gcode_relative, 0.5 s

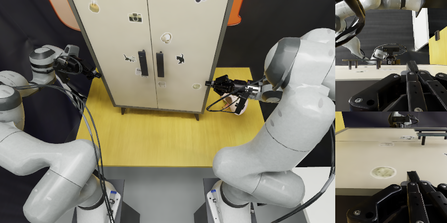R 462 -215 408, 25 97 -4, 1 3 100, 0. L 523 311 411, -49 -87 -4, 1 4 -100, 0. Camera -153 -26 1139, 53 0 -85, -1 -100 -1

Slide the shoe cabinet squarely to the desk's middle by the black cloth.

T1 G91 G1 X8.0 Y-4.8 Z0.8 A0.3 B0.1 C0.3 S0.1
T2 G91 G1 X5.9 Y-4.9 Z1.4 A-0.3 B-0.1 C-0.1 S0.0
